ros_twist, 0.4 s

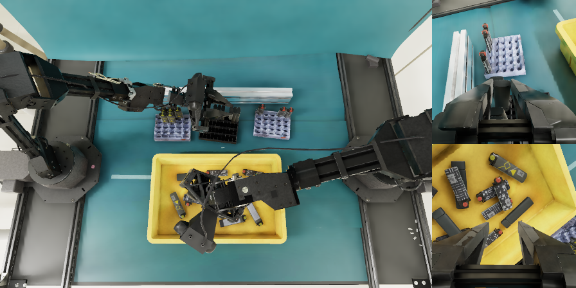R -93 55 131, 5 36 -93, 53 78 33, 33. L 155 -22 110, -6 -93 -36, -98 12 -17, 20. Camera -158 24 806, 29 -1 -96, 0 -100 1

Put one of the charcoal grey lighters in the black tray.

right_twist: {linear: {x: -0.020, y: 0.041, z: -0.050}, angular: {x: -0.28, y: -0.20, z: 0.17}}
right_gripper: {position: 0.032}
left_twist: {linear: {x: -0.001, y: 0.000, z: 0.000}, angular: {x: 0.00, y: 0.00, z: 0.00}}
left_gripper: {position: 0.006}
